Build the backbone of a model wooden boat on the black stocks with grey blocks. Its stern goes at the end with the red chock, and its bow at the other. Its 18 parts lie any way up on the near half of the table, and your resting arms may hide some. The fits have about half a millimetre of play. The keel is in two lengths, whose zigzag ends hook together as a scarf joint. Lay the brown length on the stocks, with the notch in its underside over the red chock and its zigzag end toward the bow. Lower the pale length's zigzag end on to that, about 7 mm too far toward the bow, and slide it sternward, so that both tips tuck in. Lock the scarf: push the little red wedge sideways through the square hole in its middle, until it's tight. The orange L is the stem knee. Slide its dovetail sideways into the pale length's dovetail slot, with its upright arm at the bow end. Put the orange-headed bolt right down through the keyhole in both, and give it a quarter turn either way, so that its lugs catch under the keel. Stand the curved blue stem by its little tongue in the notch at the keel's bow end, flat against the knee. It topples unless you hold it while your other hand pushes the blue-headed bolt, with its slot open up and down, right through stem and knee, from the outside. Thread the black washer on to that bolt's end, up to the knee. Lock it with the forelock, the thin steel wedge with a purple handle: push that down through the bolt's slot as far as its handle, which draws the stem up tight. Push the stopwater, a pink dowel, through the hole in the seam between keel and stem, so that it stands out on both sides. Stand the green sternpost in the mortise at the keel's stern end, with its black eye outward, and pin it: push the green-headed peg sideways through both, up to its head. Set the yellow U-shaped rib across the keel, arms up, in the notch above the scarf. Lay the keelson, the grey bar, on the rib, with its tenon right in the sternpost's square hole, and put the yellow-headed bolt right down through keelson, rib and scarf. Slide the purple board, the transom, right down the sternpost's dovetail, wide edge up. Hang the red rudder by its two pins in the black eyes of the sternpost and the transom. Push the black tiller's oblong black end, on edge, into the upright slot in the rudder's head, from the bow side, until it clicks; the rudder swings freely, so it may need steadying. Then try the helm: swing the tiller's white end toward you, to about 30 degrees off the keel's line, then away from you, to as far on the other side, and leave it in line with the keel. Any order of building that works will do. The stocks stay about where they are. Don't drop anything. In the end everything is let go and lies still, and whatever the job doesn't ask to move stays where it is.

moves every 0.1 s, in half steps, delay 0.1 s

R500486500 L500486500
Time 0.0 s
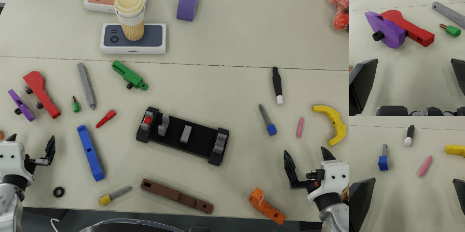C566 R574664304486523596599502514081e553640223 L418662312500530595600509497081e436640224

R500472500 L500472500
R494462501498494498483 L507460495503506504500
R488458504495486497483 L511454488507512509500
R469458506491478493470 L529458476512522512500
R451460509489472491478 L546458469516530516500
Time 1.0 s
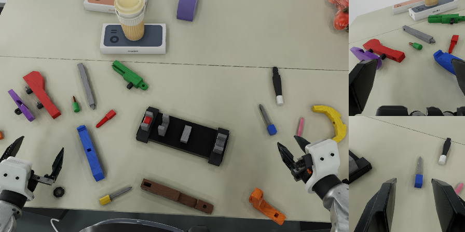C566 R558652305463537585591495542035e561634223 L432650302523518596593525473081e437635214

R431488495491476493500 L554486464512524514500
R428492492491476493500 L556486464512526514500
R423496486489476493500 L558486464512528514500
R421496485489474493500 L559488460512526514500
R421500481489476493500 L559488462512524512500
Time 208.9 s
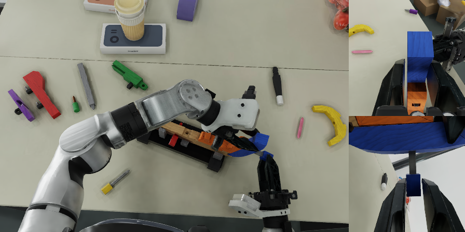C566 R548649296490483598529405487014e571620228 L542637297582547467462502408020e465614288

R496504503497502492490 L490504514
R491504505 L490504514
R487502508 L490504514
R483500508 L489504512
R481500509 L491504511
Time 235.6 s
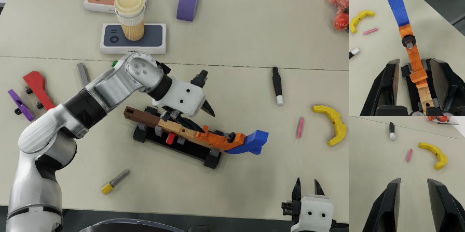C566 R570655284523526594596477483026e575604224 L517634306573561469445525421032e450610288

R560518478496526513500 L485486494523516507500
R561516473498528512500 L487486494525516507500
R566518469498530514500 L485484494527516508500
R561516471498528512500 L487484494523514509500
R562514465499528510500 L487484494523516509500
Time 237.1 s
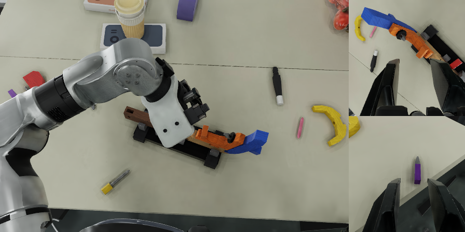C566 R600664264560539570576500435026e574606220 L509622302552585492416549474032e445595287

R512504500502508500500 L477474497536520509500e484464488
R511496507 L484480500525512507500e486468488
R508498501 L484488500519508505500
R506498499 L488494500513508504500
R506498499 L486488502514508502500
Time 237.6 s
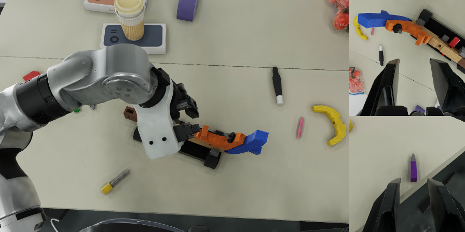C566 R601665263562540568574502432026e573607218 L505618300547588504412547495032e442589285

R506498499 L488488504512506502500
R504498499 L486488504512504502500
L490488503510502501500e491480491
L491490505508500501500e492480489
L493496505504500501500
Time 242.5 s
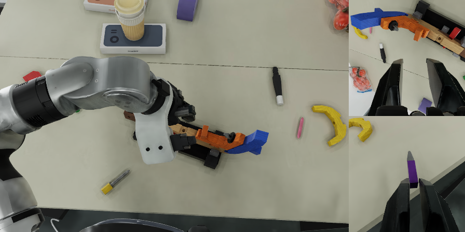C566 R596659262548544576579514441008e573597218 L505620301545589510411545504024e441588284

R439450512519482520492
R437456509519486522492
R430460508519486524492
R433462511519486522492
R433466511517486522492
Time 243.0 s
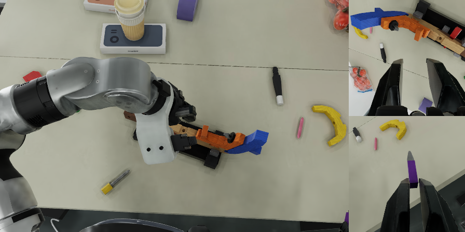C566 R580650263529541586583534455008e572591217 L506620302545589511411545504024e441588284

R429468512517484524492e493490481
R433474509513484522492e490490471
R424472519515480524492
R417472530517478524492
R424478523515482524492
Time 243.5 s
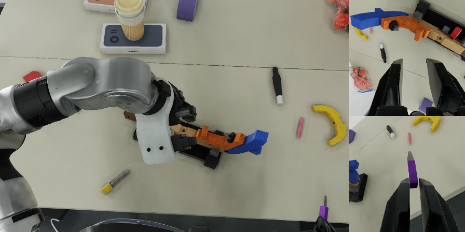C566 R565645267512536593581551470008e571590215 L506620302545589511411545504024e441588284

R424484521511484525492
R422488521510484525492
R420488523510484525492
R421490527510482525492
R420490531508482525492
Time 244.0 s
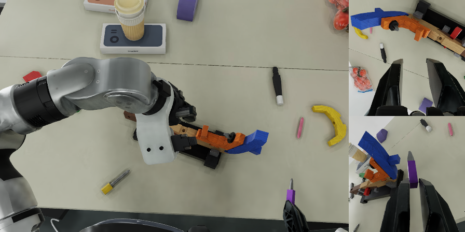C566 R550641273495526596574566486008e570596210 L506620302545589511411545504024e441588284

R418490534508482525492
R416490536508482525492
R419490540507482523493
R419490540507480521492
R443494524502486516493
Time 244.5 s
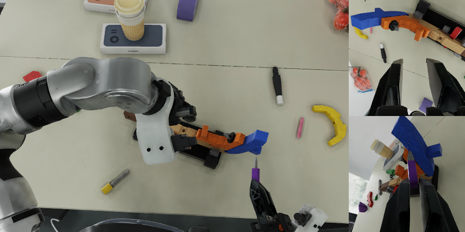C566 R534639283480515597563578501008e569609208 L506620302545589511411545504024e441588284

R445490526502488516493
R442484534504488518493
R430474546509484521493
R447488527504488514493
R451490527500490512493
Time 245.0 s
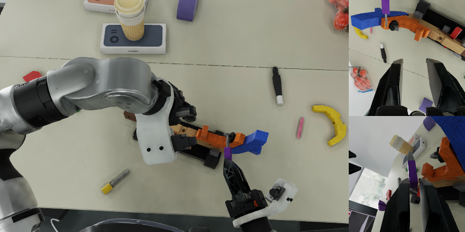C566 R522635291470507595554584511008e566622213 L506620302545589511411545504024e441588284

R454482531502490512493
R450472535506488513493
R467486521499492510493
R472488516499494510493
R476482515501496508493
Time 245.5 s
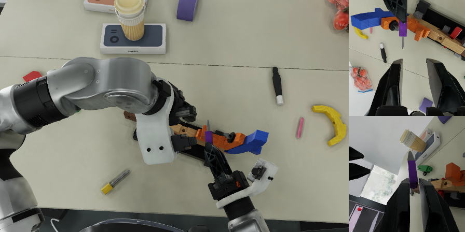C566 R515633298464504593549586515008e564630221 L506620302545589511411545504024e441588284

R474478516503496510493
R477480511501496508493
R483484506501496506493
R485484506501496506493
R485482506503496506493
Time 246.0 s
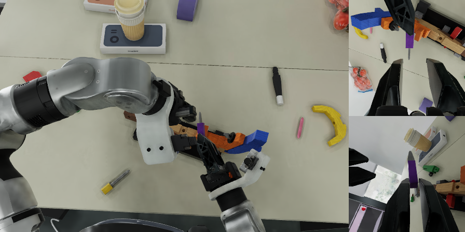C566 R511631301463503593546587516008e562633225 L506620302545589511411545504024e441588284

R485482506503496506493
R487482506503496506493
R485482506503496506493
R488484504503498506493e489512506
R490486501
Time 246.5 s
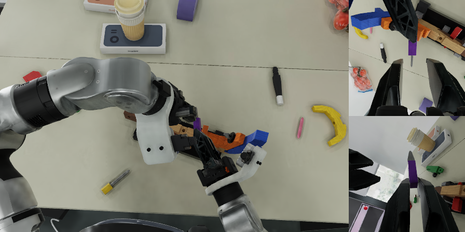C566 R509629302461502592545588517008e561634227 L506620302545589511411545504024e441588284

R496486499
R498486498
R498486498
R496484499
R496486499
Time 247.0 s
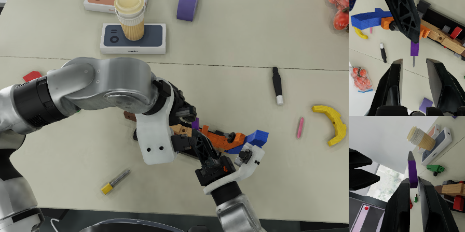C566 R509629302461502592544588517008e560635227 L506620302545589511411545504024e441588284

R498488498
R500494500
hold
hold
hold
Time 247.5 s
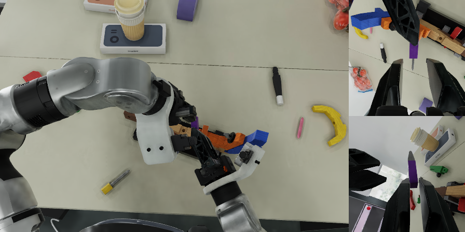C566 R508628302461500592543588518008e560635227 L506620302545589511411545504024e442588285

hold
L506512503498502502500
L511522505494504503500
L509520507
L505520507
L507518505
L509520505
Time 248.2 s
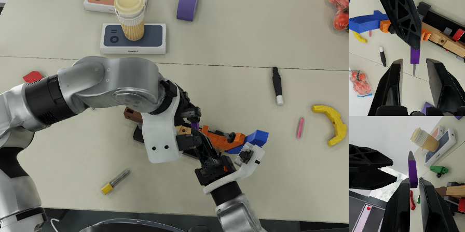C566 R508628302461500592543588518008e560635227 L508624302544589508410544506024e444589286

L507518505
L505518505
L505518505
L505514503
L503510504
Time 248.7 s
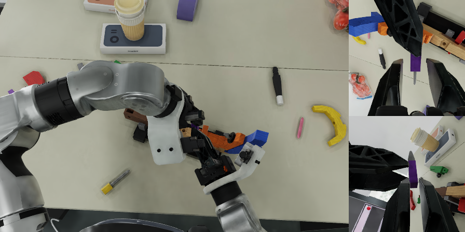C566 R508628302461500592543588518008e560635227 L509627302544589508410544506024e445591287

L503506504
L500506502
L500504502
L498504502498498500476
L498502502500498500476
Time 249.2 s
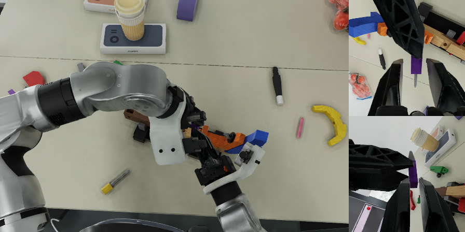C566 R508628302461500592543588518008e560635227 L510627302544589508410544506012e446591287

L498502502500498500488
L500502502500498500490
L500502502500498500490
L498502502500498500490
L500500500
L500500500
hold
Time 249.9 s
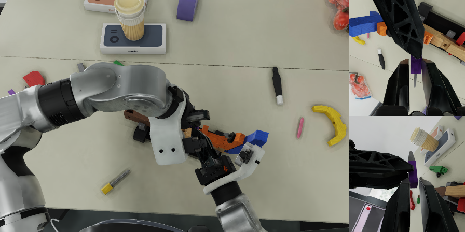C566 R509628302461500592544588518008e560635227 L510628303544589508410544505011e445591287

hold
R500498500500500500514
R500500500500500500511
R498500500500500500508
hold
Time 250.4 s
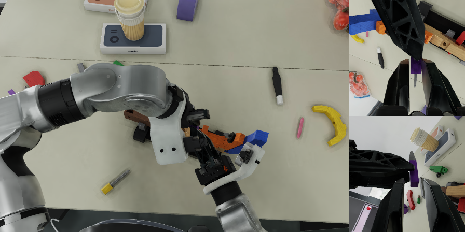C566 R508628302461500592543588518017e560635227 L510628303544589509410544504011e445591287

hold
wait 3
R506502487
R513502474
R519500463
R521494461
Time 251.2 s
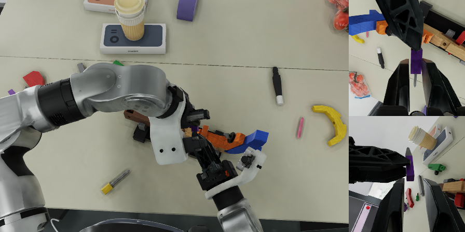C566 R510629299461502592544588517017e561634223 L510628303544589509410544504011e445591287

R519494465512504496500 L500500500496500499490
R516492472521508491500 L500500500494498497490
R515494478530510484500 L502500500487494496490
R515502480531512479500 L506498497485492494490
R516506482533512475500 L510496499479490493490
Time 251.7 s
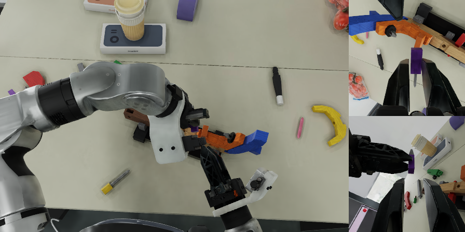C566 R514628293466491594551582527017e560631215 L510628303545589505411545501011e446592287

R516506484532514471500 L512496498473488492490
R516508486530514468500 L518496498464484489490
R516510488530514468500 L518496498462482487490
R517510490525516464500 L522496497460482485490
R517510490523516462500 L524494499458480486490
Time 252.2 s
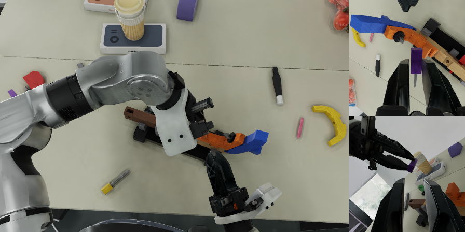C566 R518629291472475593570561537017e556633210 L514628302552585490416550480011e448595288

R515510490519516461500 L526494498458480486490
R515512492517516461500 L526492498458480486490
R515512492515518460500 L524492499458480486490
R515514494512518458500 L526492498458480486490
R515514494508518456500 L526492498458480486490
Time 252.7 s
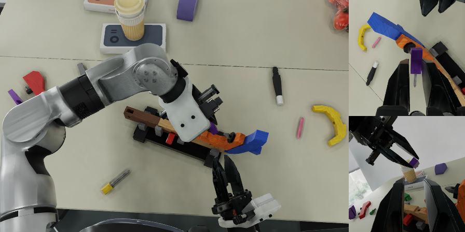C566 R521631290475471592587535535017e554633209 L519629302562575475424548456011e451599289

R513514494504516457500 L526490498458482486490
R513514494500516458500 L526490498458482486490
R514516496498516458500 L526490500458482486490
R514514496496516456500 L526492500457480484490
R516514496496516456500 L526492500459480483490
